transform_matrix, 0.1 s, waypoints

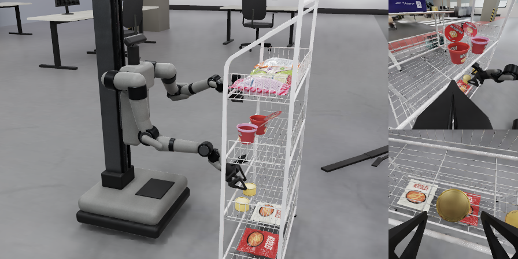R 645 -120 -480, 73 19 -66, 25 -97 0, 89. L 548 179 -164, 67 -71 -21, -73 -68 -1, 0. Base. Camera 1009 -1840 427, -32 88 -34, 94 34 0
right matrix: 0.637 0.248 0.730 0.645 0.162 -0.969 0.188 -0.120 0.754 -0.002 -0.657 -0.480; gripper: 0.089
left matrix: 0.139 -0.733 0.666 0.548 -0.161 -0.680 -0.715 0.179 0.977 -0.008 -0.213 -0.164; gripper: 0.000
base: 0.000 0.000 0.000

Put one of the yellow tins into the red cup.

right matrix: 0.635 0.249 0.732 0.668 0.161 -0.969 0.190 -0.113 0.756 -0.003 -0.655 -0.496; gripper: 0.090
left matrix: 0.126 -0.731 0.671 0.548 -0.162 -0.683 -0.713 0.179 0.979 -0.019 -0.204 -0.164
base: 0.000 0.000 -0.001
